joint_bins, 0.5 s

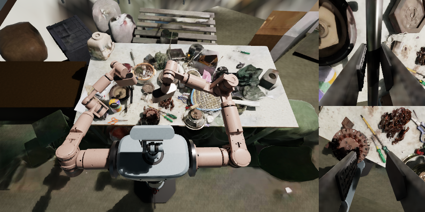R joints 9 95 15 -70 87 101 50, 410 -51 269, 15 7 -99, 43 -90 0, 39. L joints -153 -93 141 -55 -48 91 -45, 609 177 134, 10 -20 -97, 0 -98 21, 17. Camera -154 -8 1279, 46 -3 -89, -2 -100 2

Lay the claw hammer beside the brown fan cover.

128 128 128 128 128 128 128 117 137 128 130 129 132 119 129 0
